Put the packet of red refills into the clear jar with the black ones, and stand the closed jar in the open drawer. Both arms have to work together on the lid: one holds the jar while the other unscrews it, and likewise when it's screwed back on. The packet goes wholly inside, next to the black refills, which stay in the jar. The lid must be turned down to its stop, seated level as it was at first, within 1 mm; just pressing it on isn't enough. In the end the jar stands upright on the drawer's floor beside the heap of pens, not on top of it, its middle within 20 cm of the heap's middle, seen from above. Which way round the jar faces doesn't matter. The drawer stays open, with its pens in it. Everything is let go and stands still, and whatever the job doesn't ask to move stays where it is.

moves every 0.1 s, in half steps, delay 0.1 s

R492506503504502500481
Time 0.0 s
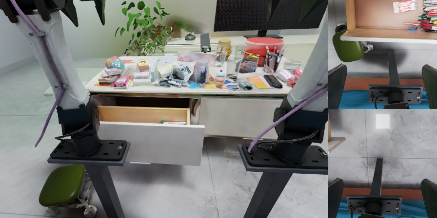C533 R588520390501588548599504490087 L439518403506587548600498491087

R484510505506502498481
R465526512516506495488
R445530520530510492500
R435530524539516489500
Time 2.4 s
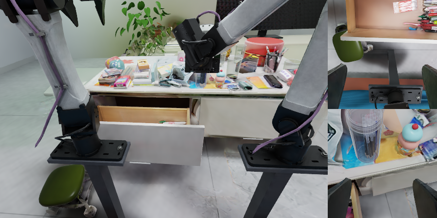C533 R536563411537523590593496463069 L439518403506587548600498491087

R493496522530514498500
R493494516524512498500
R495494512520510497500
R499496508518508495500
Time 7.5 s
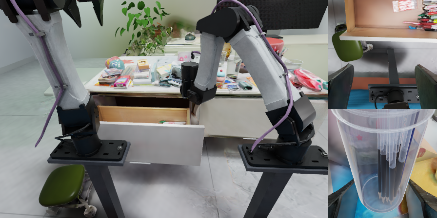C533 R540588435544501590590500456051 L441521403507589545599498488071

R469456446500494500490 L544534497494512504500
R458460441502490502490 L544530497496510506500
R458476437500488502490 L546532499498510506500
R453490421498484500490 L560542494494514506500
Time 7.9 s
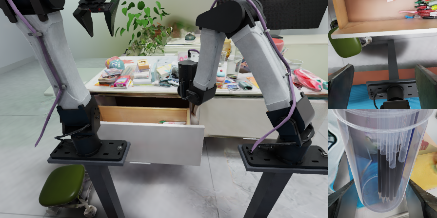C533 R533585427537501593593499463051 L449529402509592537598499478071

R462484440500488504490 L542526497498508504500
R459482447504492508490 L542526497498508506500
R455486447507494510490 L546534499496510506500
R446496435504492508490 L562550496491514509500
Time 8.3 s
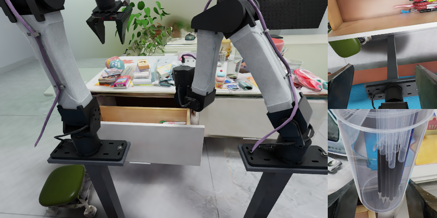C533 R525586419529502596596497471051 L458535401510594533595501470071

R458498445502492506490 L544538499492510506500
R465512446500496504490 L544544503492508506500
R467524446500498502490 L548550501490510507500
R456534439498496502490 L562560496487514509500
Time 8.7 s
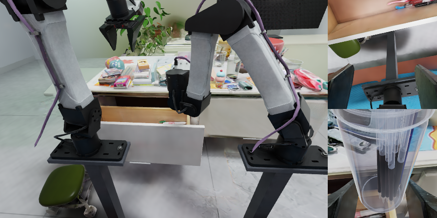C533 R517586413523501597597500477051 L465540400510596528593501463071

R463530448 L546546499490510507500
R461524456500498502490 L546548499490510507500
R461522460500500502490 L550550499491512509500
R455532453500498502490 L564560496487516509500
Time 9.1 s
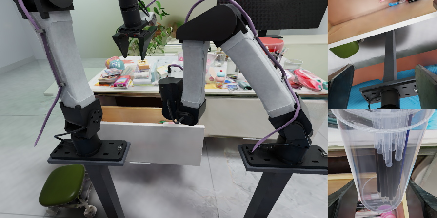C533 R509591406518502598598500482051 L474548399509597521589502454071

R465524458 L546550495489510509500
R478520467 L546548495487510509500
R486514475498504500490 L552546493487512509500
R484516473498502498490 L566552492485518509500
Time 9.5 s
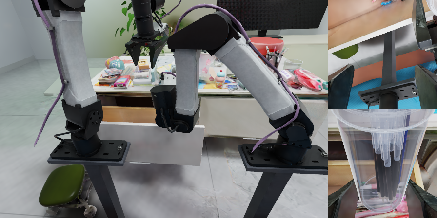C533 R502593401515502599599503485051 L483556398507599513584501446071

R490518475498502494490 L552536497490514507500
R499518478496502492490 L548522501492512504500
R507516486496504492490 L546514503494510502500
R509512487497504492490 L550516499492512503500
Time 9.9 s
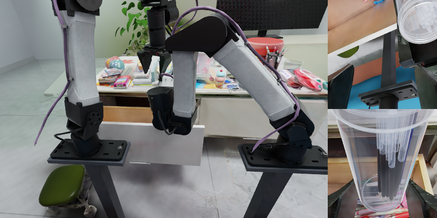C533 R500594399513502599599504487051 L491563398504600507579501439071

R507510488497504492490 L544520491490512505500
R507510488497504492490 L535514490490510505500
R507510490497502492490 L524506492492506503500
R505508492498502494490 L517502491492506503500
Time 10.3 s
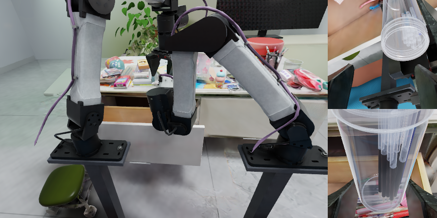C533 R500595398515502599599503485051 L496566399503600505576501435071

R506506496 L515504489490506503500
R504506498 L519504487490506503500
R502504498 L521506485488508505500
L519506481488508505500
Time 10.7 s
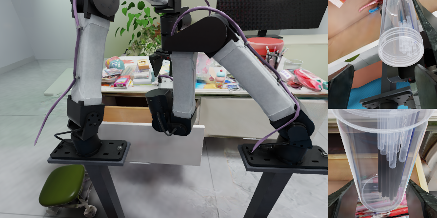C533 R501595398515502599599501485051 L498567399502600504575501434071

L517504481488508505500
L507502478488506505500
L503498480488504503500
L501496480488504503500
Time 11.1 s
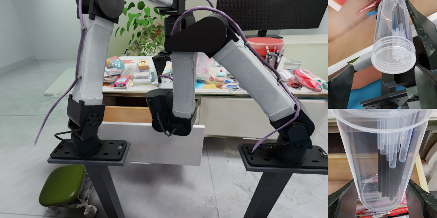C533 R501596398515502599599501485051 L501569399502600504574501433071

L501496480488504503500
L499496480488504503500
L499498478488504505500
L497498480490504505500
L497498484492504503500
